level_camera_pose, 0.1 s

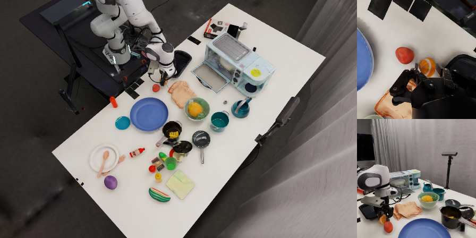R -103 1361 993, -13 99 3, 18 0 98, 62. Camera 1380, 0 89 45, 100 0 0
R474840498487599503518500598062

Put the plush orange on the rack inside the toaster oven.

R474840498487599503518500598022
